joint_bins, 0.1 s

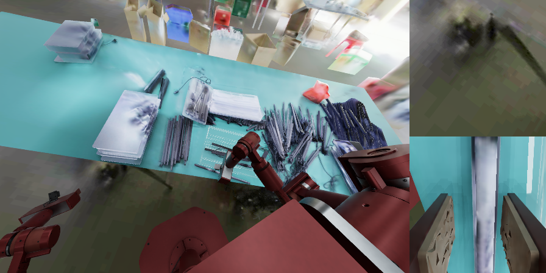R joints 122 -74 -104 -102 20 112 -28, 335 -306 20, 1 0 -100, 72 -69 0, 22. L joints 62 90 -74 -78 8 52 -20, 549 395 -26, 61 -1 -79, 1 -100 2, 74. Base. Head -28 60. Camera 218 -36 742, 42 -34 -84, -44 -89 13

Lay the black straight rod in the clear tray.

128 128 128 129 128 127 127 0 128 128 128 128 128 128 128 255 128 128 128 128 128
